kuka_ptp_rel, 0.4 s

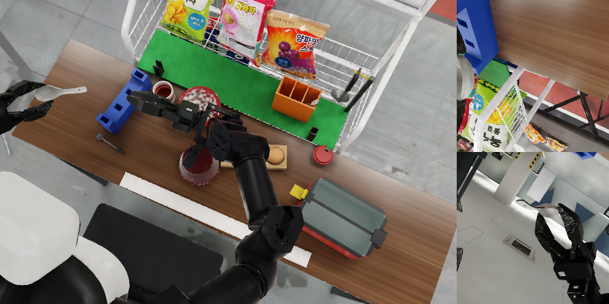R joints -51 -28 69 -66 88 -26 -58, 442 87 235, -7 99 16, -57 -17 80, 34. L joints -110 122 -145 -138 179 -10 6, 374 315 190, 79 -33 -52, 61 36 70, 42. Camera 175 -279 1249, 22 9 -97, 39 -92 0

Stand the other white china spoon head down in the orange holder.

R: PTP_REL {A1 0.00, A2 0.04, A3 0.02, A4 0.13, A5 0.05, A6 0.02, A7 -0.10}
R: GRIP(33.9)
L: PTP_REL {A1 -14.69, A2 6.51, A3 -7.96, A4 -0.29, A5 -0.12, A6 -1.13, A7 5.58}
L: GRIP(29.6)
